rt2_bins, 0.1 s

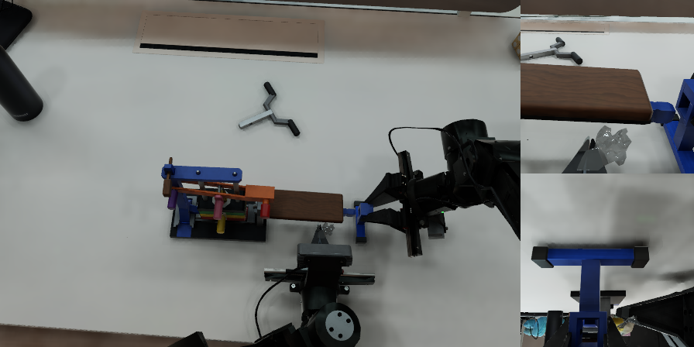R 419 -164 58, -1 69 -72, -100 -1 1, 21. L 385 -88 39, 99 0 -13, 0 -100 3, 0. Camera 149 0 765, 42 2 -91, 5 -100 0

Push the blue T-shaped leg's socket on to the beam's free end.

0 128 128 128 128 128 128 255 131 128 128 128 128 128 255
